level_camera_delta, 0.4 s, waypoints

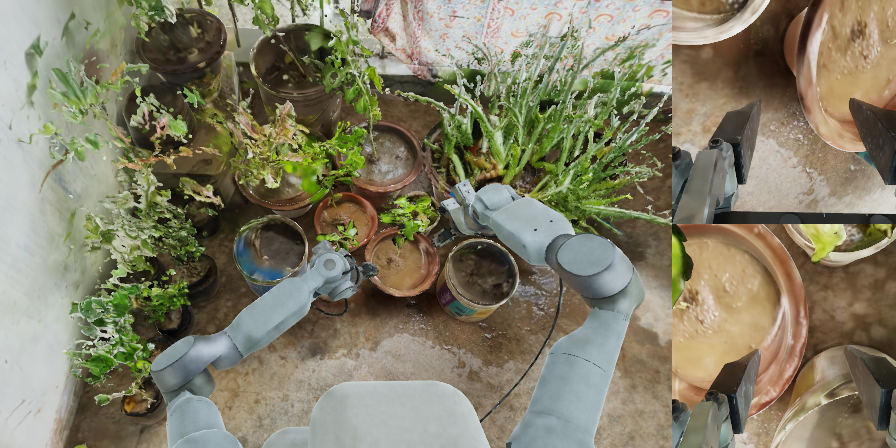R 306 1253 586, -21 97 13, 86 11 50, 57. L 96 1262 472, 36 89 27, 76 -45 48, 56. Camera 1463, 1 89 45, 100 -1 0

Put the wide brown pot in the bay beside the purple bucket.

R510480440501515504504 L490480440504504507504
